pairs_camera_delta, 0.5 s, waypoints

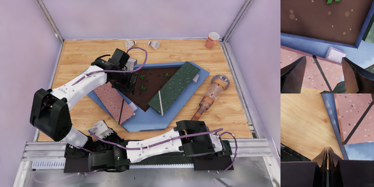R -135 178 746, -35 -52 78, 85 -53 2, 0. L -64 -20 813, 34 17 92, 88 29 -38, 62. Camera 838, 0 -46 -89

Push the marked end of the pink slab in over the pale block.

R: position x=-8 y=-12 z=+30 rotation rx=-12.0 ry=-0.1 rz=+19.7 | L: position x=-8 y=-23 z=+21 rotation rx=+2.2 ry=+4.0 rz=-1.9 grip=-1
